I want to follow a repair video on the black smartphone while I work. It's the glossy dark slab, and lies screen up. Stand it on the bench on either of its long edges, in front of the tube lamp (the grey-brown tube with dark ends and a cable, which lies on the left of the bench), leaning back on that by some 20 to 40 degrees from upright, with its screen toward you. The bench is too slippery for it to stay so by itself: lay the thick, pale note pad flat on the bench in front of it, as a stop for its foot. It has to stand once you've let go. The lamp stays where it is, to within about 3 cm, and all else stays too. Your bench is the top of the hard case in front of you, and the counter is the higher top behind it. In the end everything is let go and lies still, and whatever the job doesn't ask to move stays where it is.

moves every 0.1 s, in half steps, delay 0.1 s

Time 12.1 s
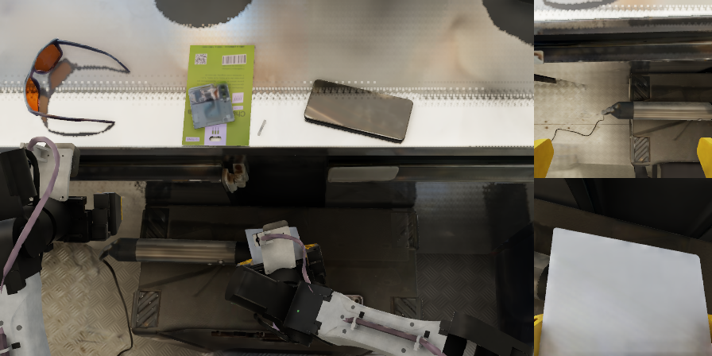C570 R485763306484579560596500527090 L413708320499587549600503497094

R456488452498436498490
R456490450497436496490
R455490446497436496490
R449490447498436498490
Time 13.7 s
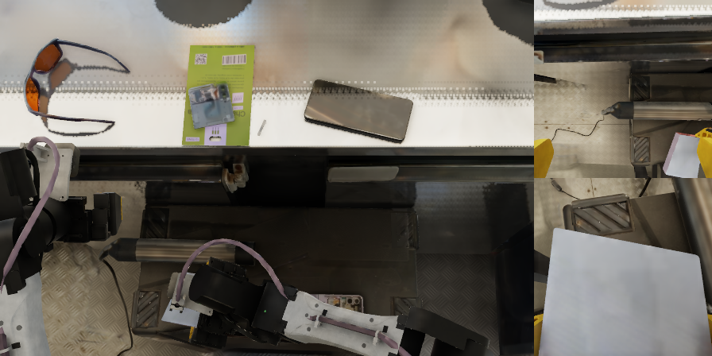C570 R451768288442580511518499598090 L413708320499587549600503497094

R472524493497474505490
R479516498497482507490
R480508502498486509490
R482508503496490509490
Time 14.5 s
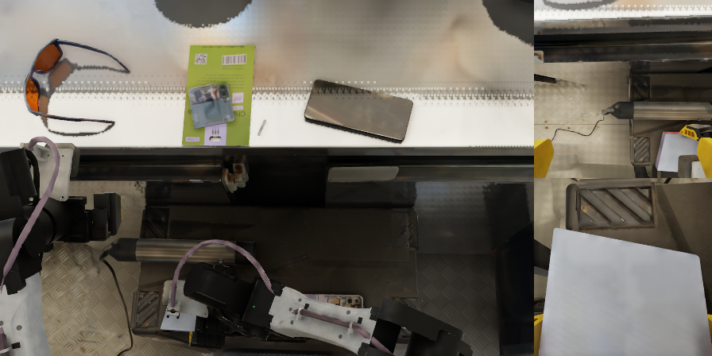C570 R448777288442581505508500600090 L413708320499587549600503497094

R490514500495492505490
R494516499494492503490
R497514496494494503490
R496504499497494505490
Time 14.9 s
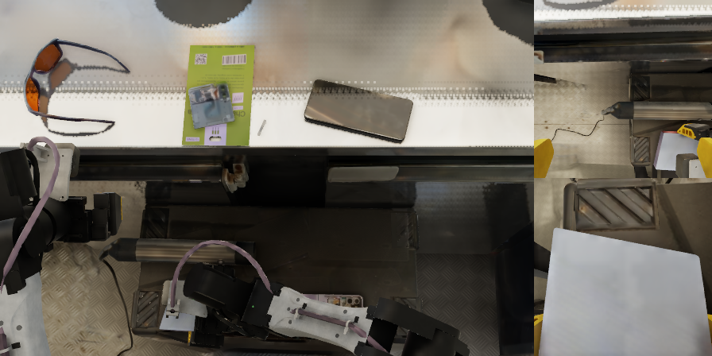C570 R447778288441581505508500600090 L413708320499587549600503497094

R498502498497494505490
R499504496494494503490
R499504496494494503490
R501506496496494501490
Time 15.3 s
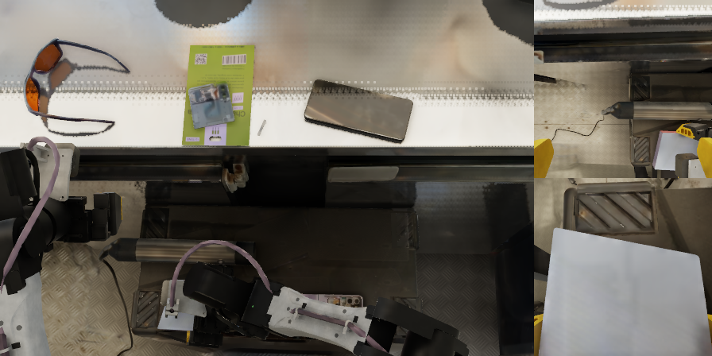C570 R447778288440580505507500600090 L413708320499587549600503497094

R502508498496494501490
R502508498
R502508498
R502504498
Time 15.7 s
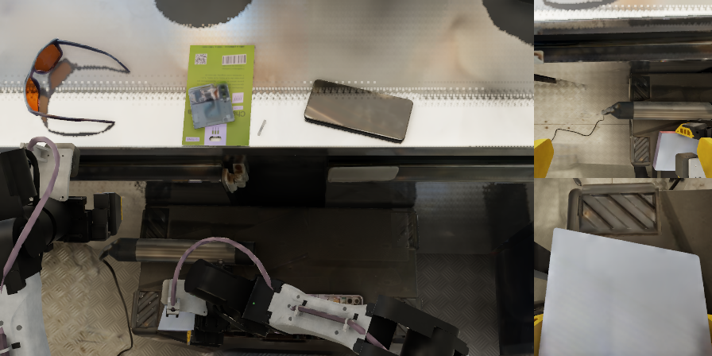C570 R447778288439579502505501600090 L413708320499587549600503497094

hold
hold
hold
R502502500500502498514
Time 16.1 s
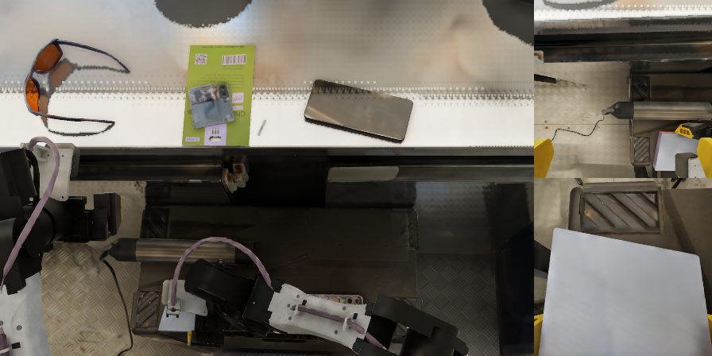C570 R447778288439579501504502600090 L413708320499587549600503497094

hold
hold
hold
hold
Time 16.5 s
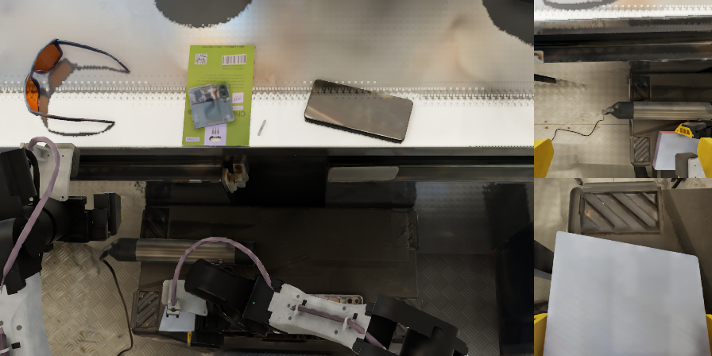C570 R447778288439579501504502600093 L413708320499587549600503497094

hold
R486488501500500508500
R470474502501498518500
R460460502501498526500
R459458498497498527500
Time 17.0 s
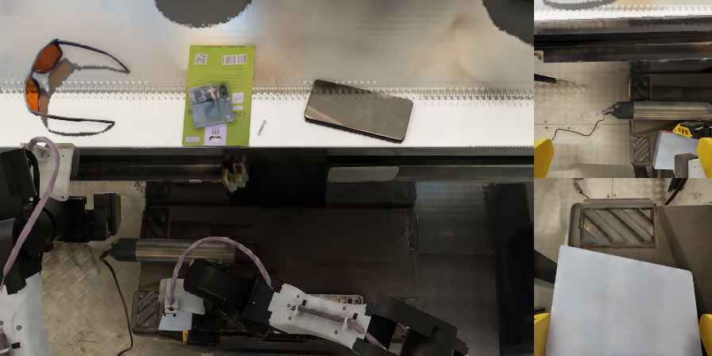C570 R443775289433574503504500600093 L413708320499587549600503497094

R473454495496498519500
R482450493494498511500
R489430494496498509500
R487404496498498509500
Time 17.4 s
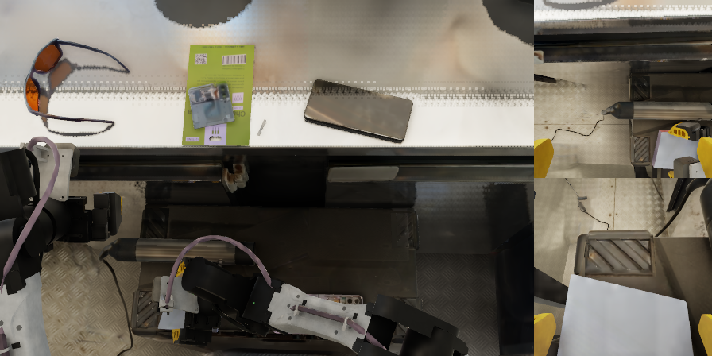C570 R441773289429571501503501600093 L413708320499587549600503497094

R513370516501502514500
R541338535503504518500
R535352534504504520500
R552362539503506518500
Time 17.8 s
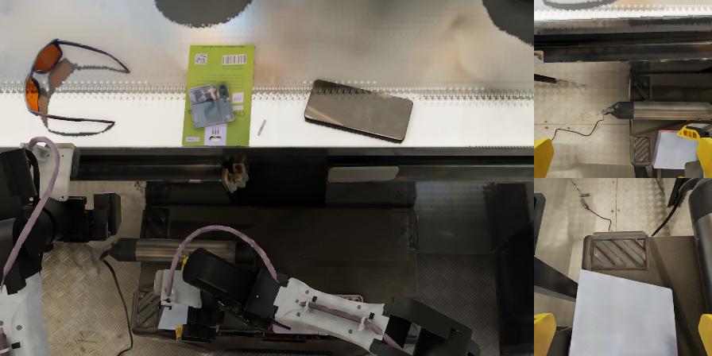C570 R445759293429570502506503600093 L413708320499587549600503497094

R570388533502504512500
R590390533501502506500
R594370543504504509500
R592356545507502513500
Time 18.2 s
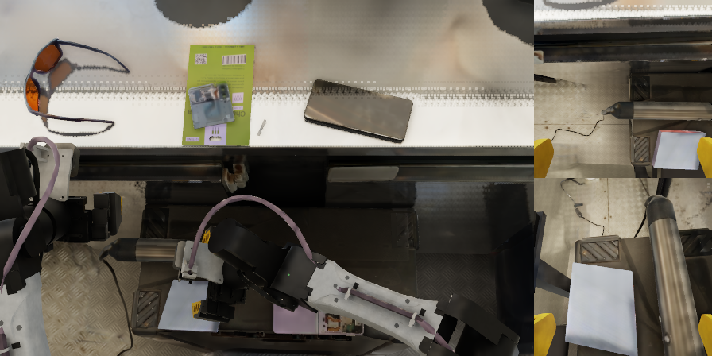C570 R456748299429571504511505599093 L413708320499587549600503497094

R592356543509500515500
R591362548509500515500
R588358554511500516500
R589356558512500518500
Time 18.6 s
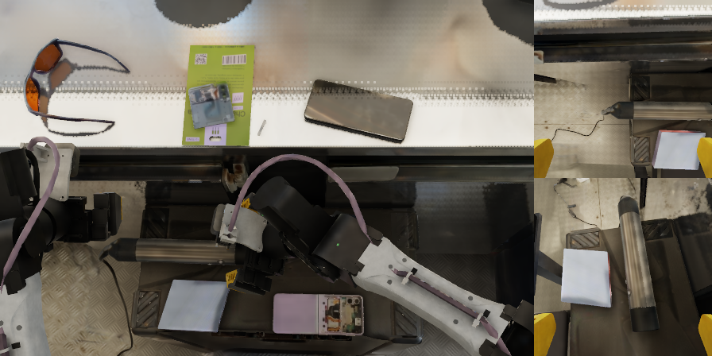C570 R473734308430571507516506598093 L413708320499587549600503497094

R591358560514500518500
R580376554514498518500
R568392544516496517500
R560408535513494516500
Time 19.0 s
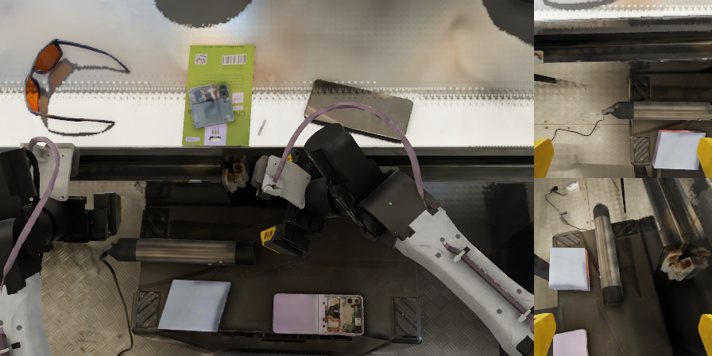C570 R490720322429569512522506597093 L413708320499587549600503497094

R543422520513492514500
R542428526512494512500
R547440532510494510500
R555444544510496510500
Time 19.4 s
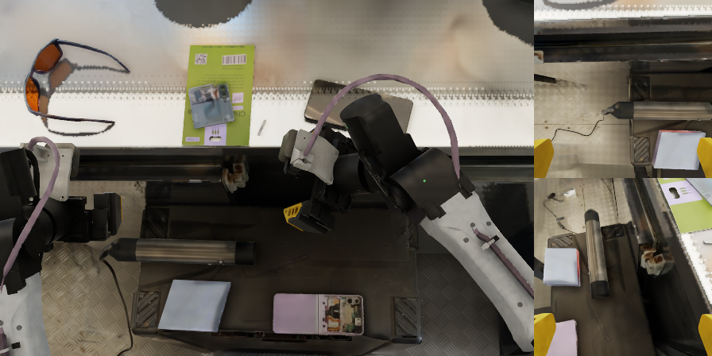C570 R497713326427567513523505597093 L413708320499587549600503497094

R539462535510496508500
R537474535507496507500
R545476540505496505500
R555474552505496507500
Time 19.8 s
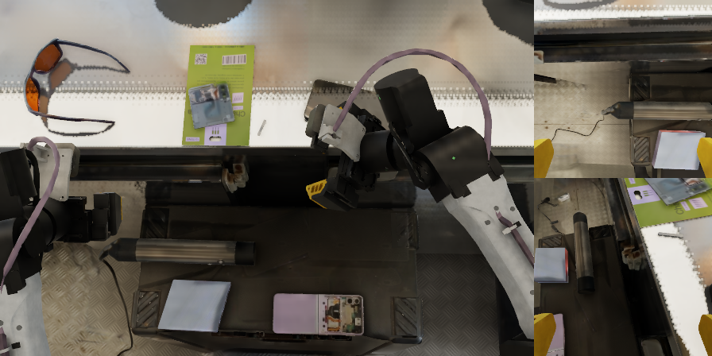C570 R506710334426566516525504597093 L413708320499587549600503497094

R541476541507496507500
R536478536509494506500
R540478539507496507500
R548478546507496507500
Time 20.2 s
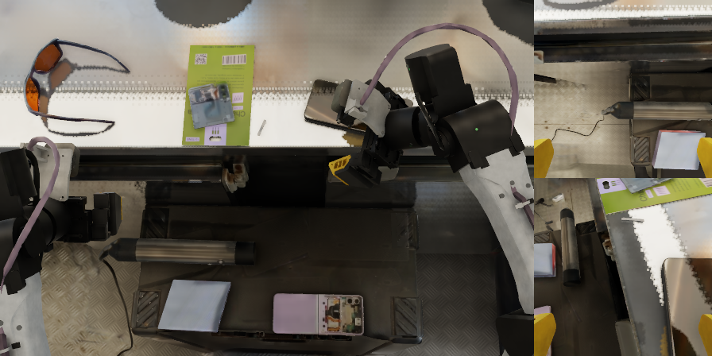C570 R515709342426565517527505596093 L413708320499587549600503497094

R543482541507498507500
R533484532509496506500
R525480524507494507500
R523478522507494507500
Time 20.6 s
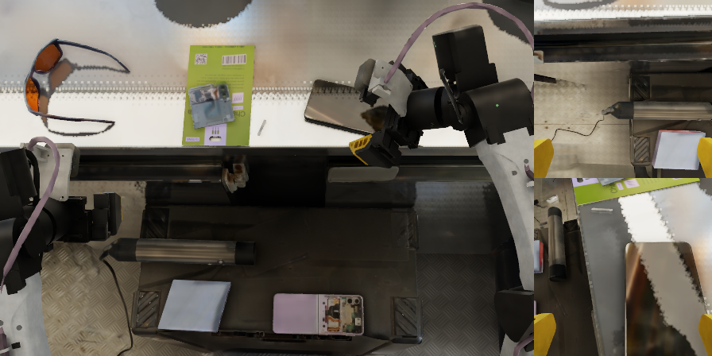C570 R523710350426565519529505596093 L413708320499587549600503497094

R521480522507496507500
R516484517507496505500
R512484512505496505500
R512482510505496505500
